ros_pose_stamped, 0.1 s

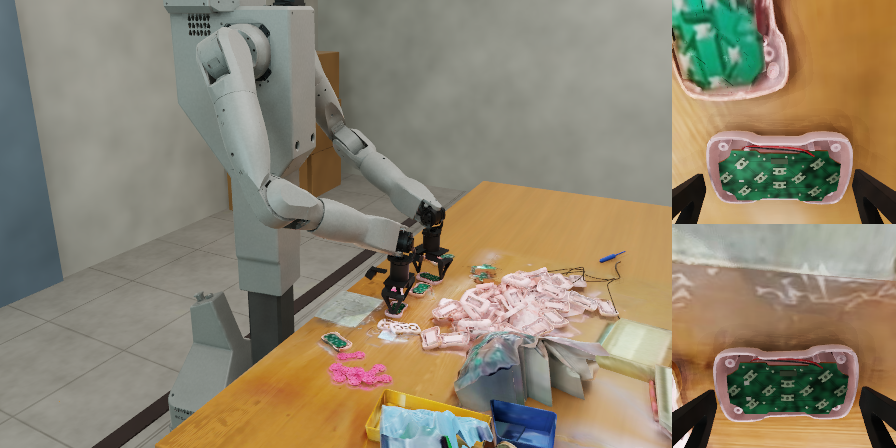R 456 -44 30, -2 1 -100, 8 100 1, 89. L 504 213 30, 1 1 -100, -93 37 -1, 90. Base. Camera 833 -1637 885, -32 88 -34, 94 34 0
right_pose: {position: {x: 0.4559, y: -0.0444, z: 0.0297}, orientation: {x: -0.040, y: -0.999, z: -0.005, w: 0.009}}
right_gripper: {position: 0.0887}
left_pose: {position: {x: 0.5036, y: 0.2135, z: 0.0302}, orientation: {x: -0.560, y: 0.829, z: 0.000, w: 0.006}}
left_gripper: {position: 0.0896}
base: {forward: 0.0000, left: 0.0000, turn_left: 0.000}

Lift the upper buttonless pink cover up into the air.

right_pose: {position: {x: 0.4543, y: -0.0488, z: 0.0322}, orientation: {x: -0.040, y: -0.999, z: 0.002, w: 0.010}}
right_gripper: {position: 0.0900}
left_pose: {position: {x: 0.5032, y: 0.2123, z: 0.0340}, orientation: {x: -0.558, y: 0.830, z: 0.001, w: 0.004}}
left_gripper: {position: 0.0900}
